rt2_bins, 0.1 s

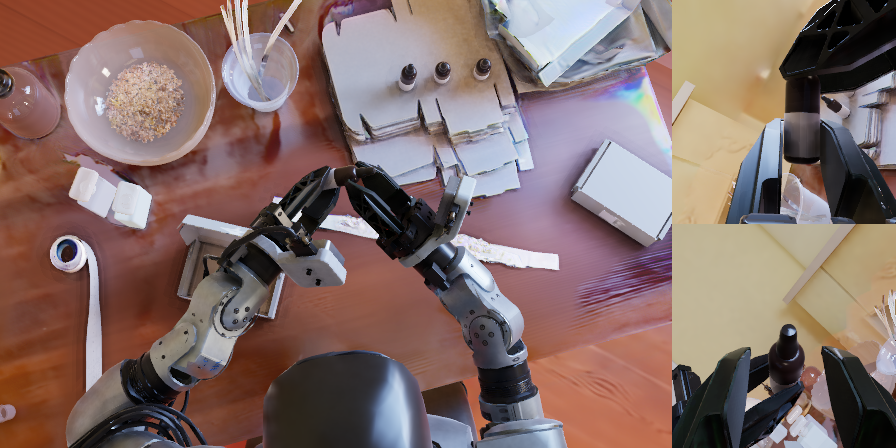R 295 -33 230, 73 62 30, 58 -33 -74, 38. L 298 -1 222, 69 -71 -13, -50 -35 -79, 19. Camera 118 11 1029, 16 -2 -99, -12 -99 0

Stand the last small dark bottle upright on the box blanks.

0 128 128 128 128 128 128 233 128 128 128 128 128 128 235
